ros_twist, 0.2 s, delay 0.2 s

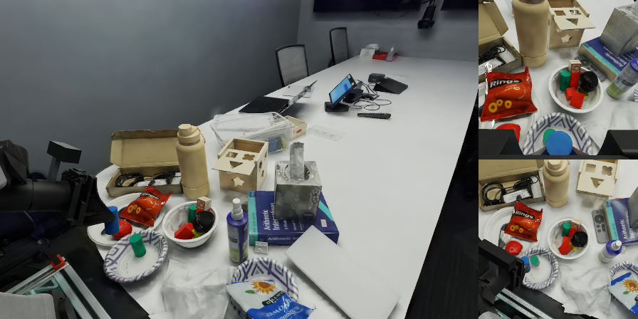R 177 144 172, 83 -6 -56, 2 -99 13, 25. Camera 60 -347 558, 65 55 -52, 63 -78 -3

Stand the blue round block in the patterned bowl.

twist: {linear: {x: -0.015, y: -0.003, z: -0.094}, angular: {x: -0.01, y: -0.17, z: -0.09}}
gripper: {position: 0.014}
